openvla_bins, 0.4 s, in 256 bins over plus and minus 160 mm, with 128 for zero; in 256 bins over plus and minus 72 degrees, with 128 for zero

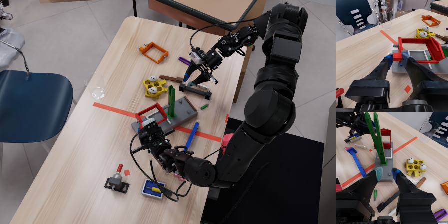R 75 -112 1274, -74 66 16, -53 -71 46, 23. L -86 60 1211, -50 -48 72, 85 -44 29, 19. Camera 1151, 0 -54 -84

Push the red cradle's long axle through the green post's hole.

128 128 128 128 128 128 64 134 125 131 128 128 128 0
